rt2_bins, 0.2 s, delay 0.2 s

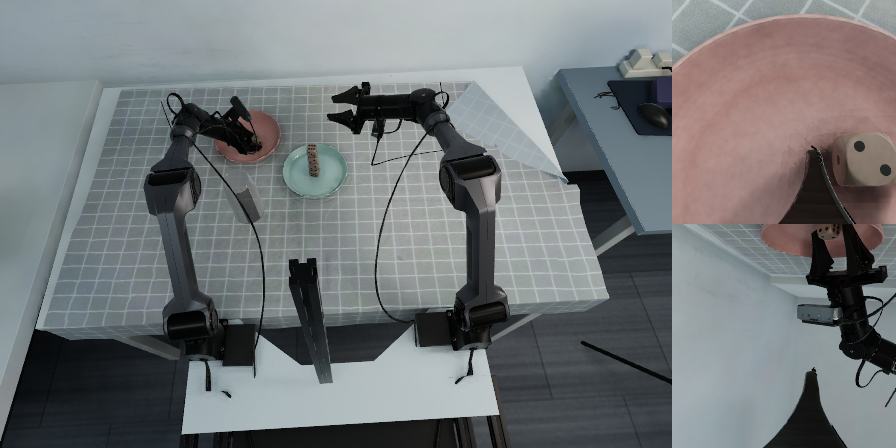R 512 -16 192, 27 93 -27, -96 25 -10, 49. L 558 227 25, 29 -54 -79, -86 -51 2, 49. Camera -196 -7 937, 46 0 -89, -4 -100 -2

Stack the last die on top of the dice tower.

0 129 127 128 128 128 128 127 128 128 128 128 128 128 138
